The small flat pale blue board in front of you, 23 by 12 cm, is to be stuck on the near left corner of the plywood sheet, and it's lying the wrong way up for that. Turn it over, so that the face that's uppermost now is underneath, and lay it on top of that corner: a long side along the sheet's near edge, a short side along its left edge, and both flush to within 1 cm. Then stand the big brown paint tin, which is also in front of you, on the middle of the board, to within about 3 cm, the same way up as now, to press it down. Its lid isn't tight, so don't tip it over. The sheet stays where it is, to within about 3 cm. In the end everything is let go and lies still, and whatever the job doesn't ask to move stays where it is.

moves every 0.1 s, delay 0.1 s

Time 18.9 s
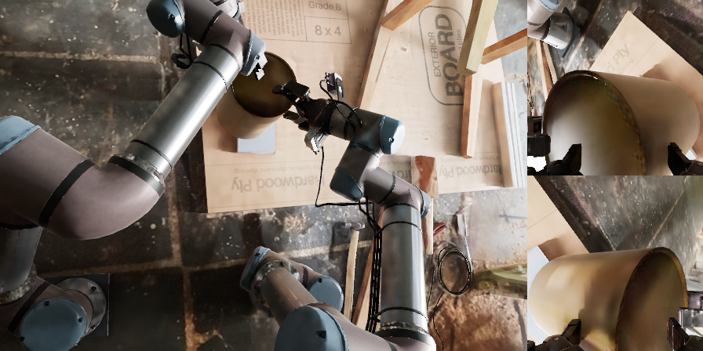C572 R569717336442569544446427542088 L549718351551576460439565546088

R472498501 L479496498
R472497501 L479496498
R476497501 L483497498
R476497501 L483497498
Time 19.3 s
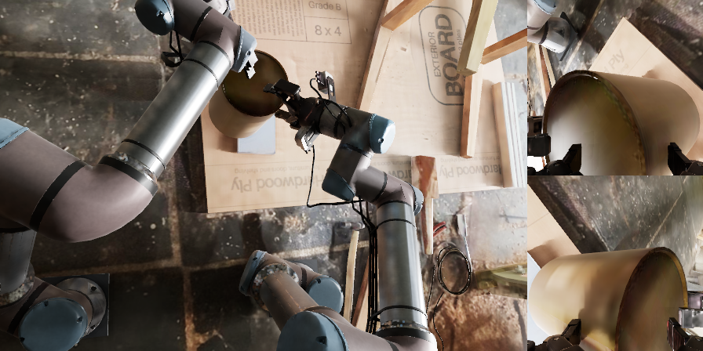C572 R563717336443569544446427542088 L543718351551576460439565546088

R476498501 L482497498
R475498501 L481497498
R474498502 L480497498
R473498502 L479497498
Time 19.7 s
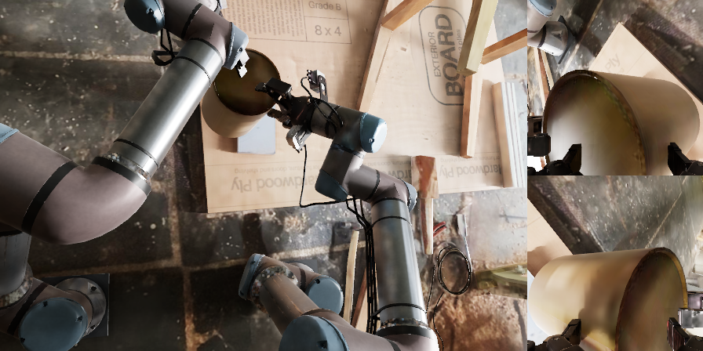C572 R558717336442569544446427542088 L538718351551576460439565546088

R473498502 L479497498
R472497501 L479496498
R476497501 L482496498
R476497501 L482496498
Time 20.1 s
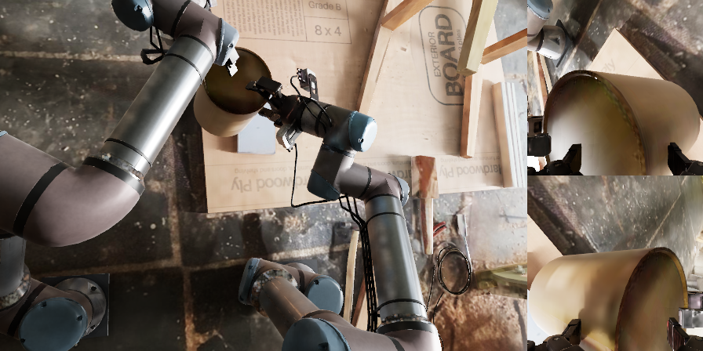C572 R552717337442569544446427543088 L532718352551576460439565546088

R476497502 L482497498
R475497502 L481497498
R474497502 L480498498
R474497502 L479498498
